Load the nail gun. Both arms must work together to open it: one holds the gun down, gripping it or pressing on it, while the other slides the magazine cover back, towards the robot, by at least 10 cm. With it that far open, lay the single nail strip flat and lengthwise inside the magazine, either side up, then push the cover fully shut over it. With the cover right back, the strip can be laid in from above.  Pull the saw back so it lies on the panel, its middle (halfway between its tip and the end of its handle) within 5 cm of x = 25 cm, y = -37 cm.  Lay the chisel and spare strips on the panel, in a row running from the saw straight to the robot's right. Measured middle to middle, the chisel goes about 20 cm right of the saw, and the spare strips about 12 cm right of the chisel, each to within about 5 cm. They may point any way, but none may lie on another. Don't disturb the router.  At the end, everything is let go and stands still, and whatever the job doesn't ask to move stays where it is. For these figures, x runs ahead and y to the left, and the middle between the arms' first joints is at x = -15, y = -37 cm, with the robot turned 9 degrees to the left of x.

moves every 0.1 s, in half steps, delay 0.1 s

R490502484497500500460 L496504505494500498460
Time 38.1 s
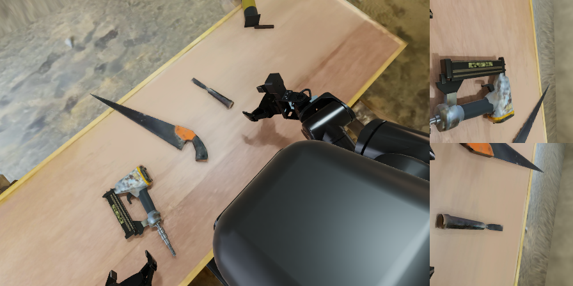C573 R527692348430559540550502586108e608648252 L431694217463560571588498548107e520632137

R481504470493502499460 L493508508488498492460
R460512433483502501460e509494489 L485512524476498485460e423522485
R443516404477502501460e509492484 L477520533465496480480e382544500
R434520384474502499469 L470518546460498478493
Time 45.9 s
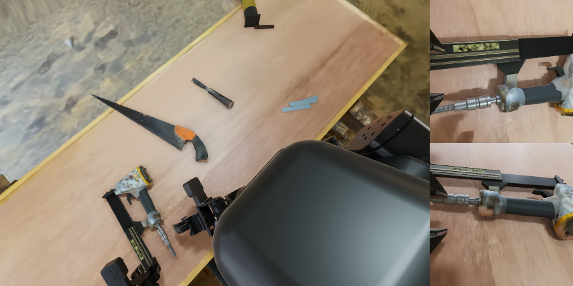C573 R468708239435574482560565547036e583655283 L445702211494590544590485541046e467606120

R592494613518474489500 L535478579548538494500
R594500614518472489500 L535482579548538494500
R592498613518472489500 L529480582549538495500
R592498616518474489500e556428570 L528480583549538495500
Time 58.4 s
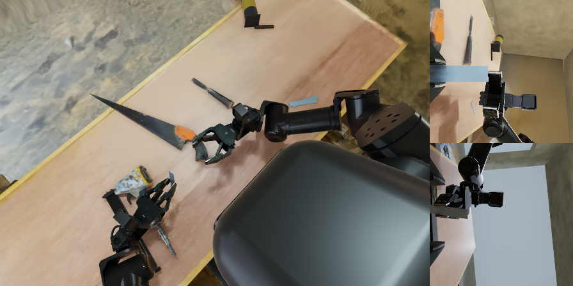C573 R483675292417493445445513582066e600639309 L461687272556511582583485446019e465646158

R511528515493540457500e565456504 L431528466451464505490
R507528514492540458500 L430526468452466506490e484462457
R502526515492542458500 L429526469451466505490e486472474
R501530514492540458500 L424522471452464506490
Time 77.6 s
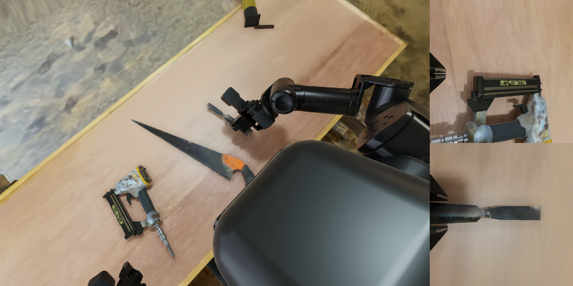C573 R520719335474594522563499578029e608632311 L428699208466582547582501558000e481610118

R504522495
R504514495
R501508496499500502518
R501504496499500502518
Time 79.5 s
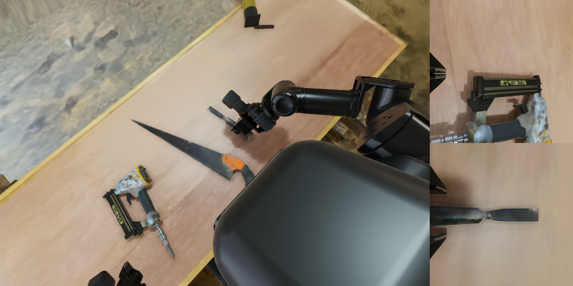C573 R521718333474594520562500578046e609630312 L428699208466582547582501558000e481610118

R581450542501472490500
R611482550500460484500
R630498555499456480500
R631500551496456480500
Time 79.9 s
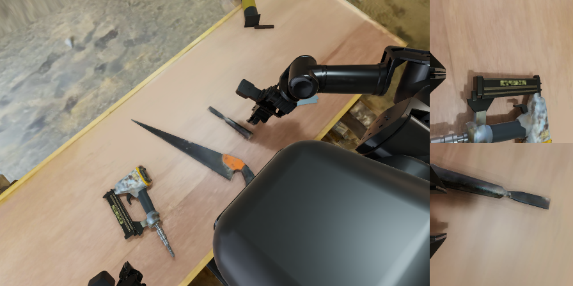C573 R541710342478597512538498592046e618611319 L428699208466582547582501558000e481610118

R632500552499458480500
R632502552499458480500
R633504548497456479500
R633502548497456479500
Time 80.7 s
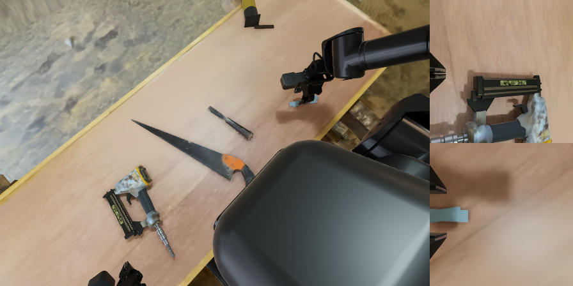C573 R587711361497600501481499598046e623585324 L428699208466582547582501558000e481610118

R527500508498492496500
R510500501
hold
hold
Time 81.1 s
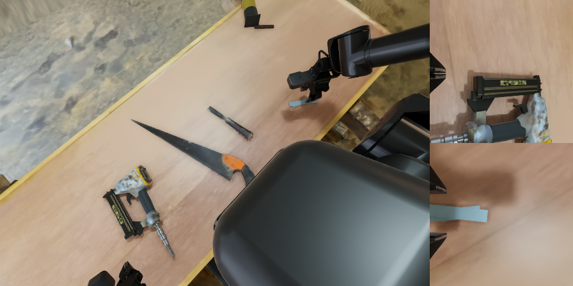C573 R593711363500600500476500597046e623585324 L428699208466582547582501558000e481610118

hold
R498518499
R498536499
R498556496
R498566499
R497550500
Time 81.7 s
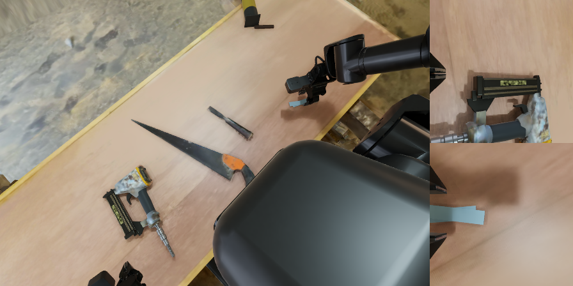C573 R593719362500600500475500597046e624592322 L428699208466582547582501558000e481610118

R493530505
R493514508
R492510503
R495504506500502500462
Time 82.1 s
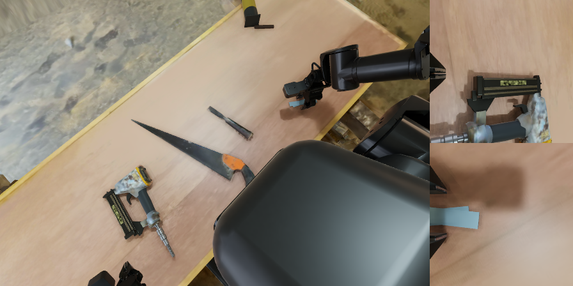C573 R593725362500600500476500597046e624600320 L428699208466582547582501558000e481610118

R495500503500502500462
R496500499500500500473
R500498500500500500482
R497498500500500500482
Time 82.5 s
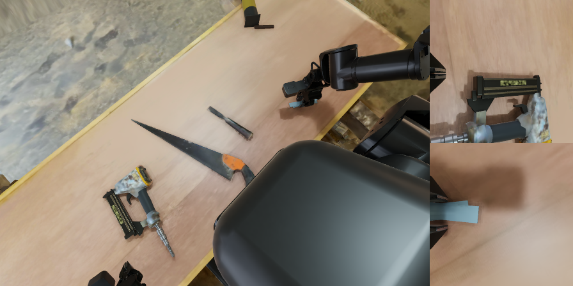C573 R593725362500600500477501597027e623600320 L428699208466582547582501558000e481610118

R499498502502500501482
hold
hold
hold
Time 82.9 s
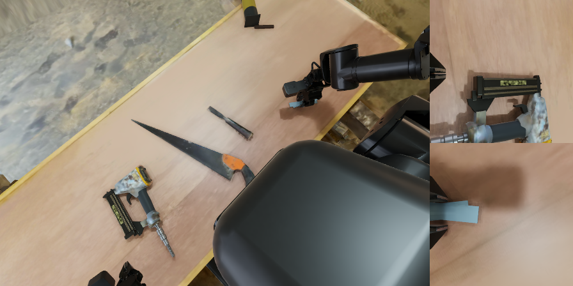C573 R593725362500600500477500597027e624599321 L428699208466582547582501558000e481610118

hold
R497480500
R497462500
R462460501
R425468495
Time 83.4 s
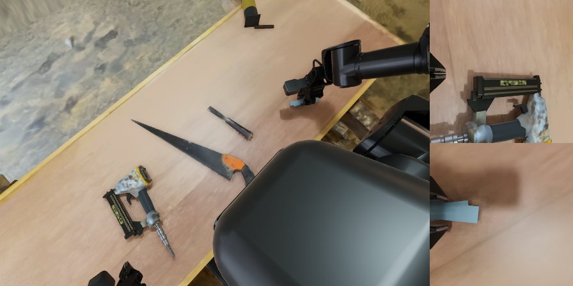C573 R592721362500600500477500597027e623597321 L428699208466582547582501558000e481610118

R376480492
R354488494
R341492490
R341492493
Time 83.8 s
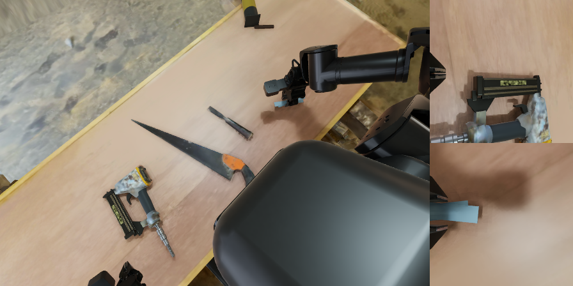C573 R571718359502600500477501597027e619606321 L428699208466582547582501558000e481610118

R345492492
R345492492
R377508498e414566501
R405522499e425556495
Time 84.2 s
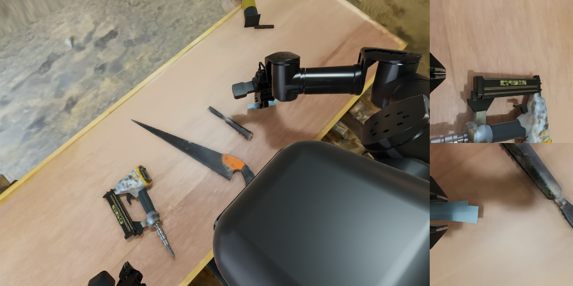C573 R539718357500600500476500597027e604623322 L428699208466582547582501558000e481610118

R456528499
R482526503
R496518507
R495510503
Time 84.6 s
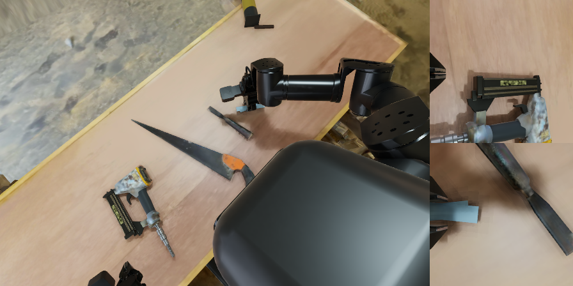C573 R534723356500600500477500597027e596629321 L428699208466582547582501558000e481610118

R495502503500500500520
R496500502500500500520
R495498503500500500516
R495498503500500500505
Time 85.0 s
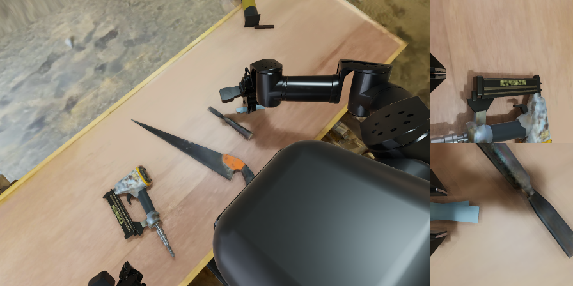C573 R534724356500600500477500597045e596629321 L428699208466582547582501558000e481610118

R495498503
R495496503
R495496503
R496498502
R496498502
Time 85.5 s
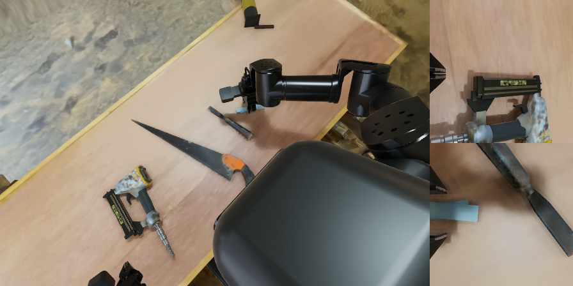C573 R534724357500600500477501597046e595629321 L428699208466582547582501558000e481610118

R496498502
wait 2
R499482502
R502466501
R522432509499500513500
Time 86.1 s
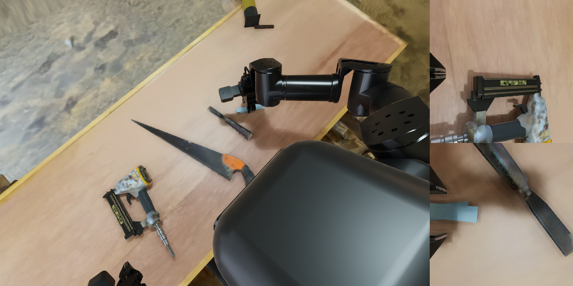C573 R534721356501600499477501597046e600626321 L428699208466582547582501558000e481610118

R543406514496500526500
R577408522494500534500
R593422518490500542500
R583448517493502529500
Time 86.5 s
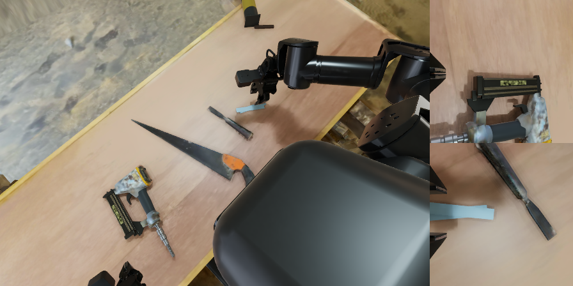C573 R541705358477597494476500597046e614613321 L428699208466582547582501558000e481610118

R565472511497502513500
R534494498498500506500
R521502500
R507504495e504508495
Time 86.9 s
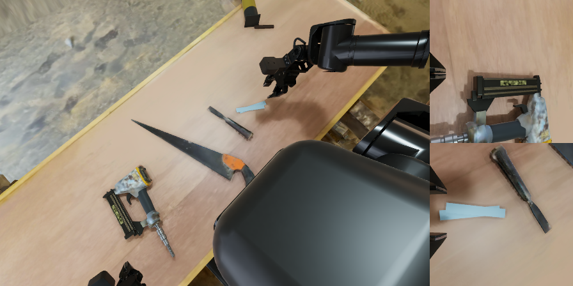C573 R551699360466594492477500597046e624595322 L428699208466582547582501558000e481610118

Re502510494
R501502496
R501502496
R501502496
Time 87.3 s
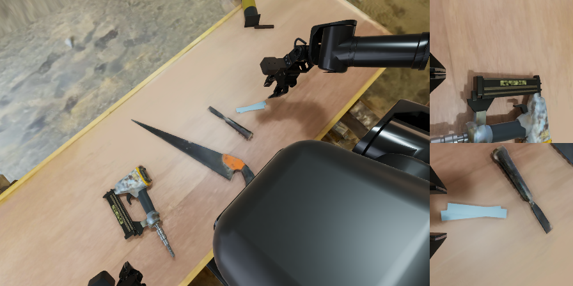C573 R551699361466594492477499597046e624596321 L428699208466582547582501558000e481610118

hold
hold
hold
hold
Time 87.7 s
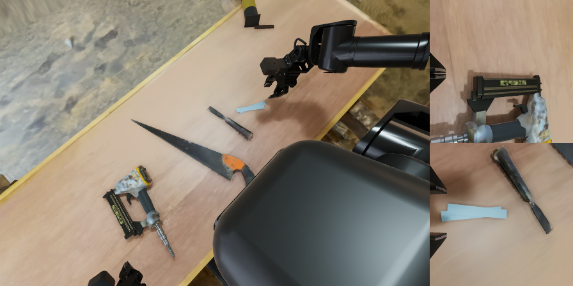C573 R551699361466594492477500597046e624596321 L428699208466582547582501558000e481610118

hold
hold
hold
hold
